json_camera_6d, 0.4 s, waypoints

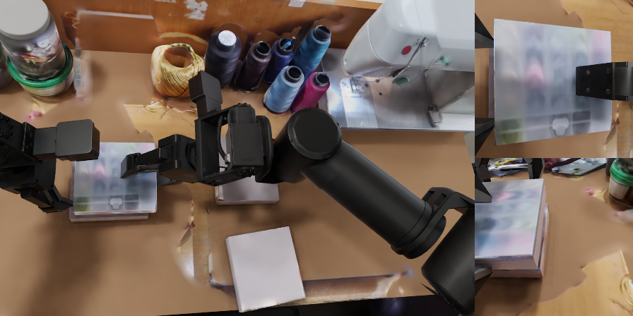R -159 28 667, -80 25 55, 60 23 77, 67. L -281 37 657, 15 31 94, 9 94 -32, 74. Camera 735, 21 -34 -92
{"right": {"position": [-0.159, 0.028, 0.667], "rotation": [-0.069, -0.940, 0.335, 0.599, 0.229, 0.767], "gripper": 0.067}, "left": {"position": [-0.281, 0.037, 0.657], "rotation": [0.984, -0.133, -0.116, 0.089, 0.942, -0.324], "gripper": 0.074}}

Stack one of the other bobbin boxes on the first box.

{"right": {"position": [-0.171, 0.026, 0.656], "rotation": [-0.078, -0.941, 0.330, 0.580, 0.226, 0.782], "gripper": 0.064}, "left": {"position": [-0.279, 0.037, 0.657], "rotation": [0.982, -0.131, -0.135, 0.081, 0.942, -0.325], "gripper": 0.073}}
